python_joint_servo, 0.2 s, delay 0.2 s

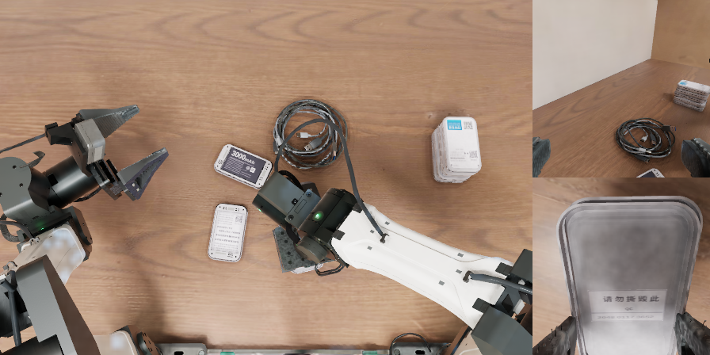R joints 53 96 59 -47 -1 38, 185 -10 60, 5 9 -99, 24 -97 -7, 59. L joints 27 88 27 64 82 -5, 323 227 225, 57 -82 0, -82 -57 1, 75. Camera 26 38 890, 33 2 -95, 0 -100 -2
right.servo_j([0.922, 1.667, 1.029, -0.823, -0.025, 0.671])
right.gripper.move(0.059)
left.servo_j([0.463, 1.531, 0.478, 1.119, 1.429, -0.083])
left.gripper.move(0.075)

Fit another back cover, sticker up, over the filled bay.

right.servo_j([0.847, 1.572, 0.948, -0.840, -0.036, 0.574])
right.gripper.move(0.054)
left.gripper.move(0.076)
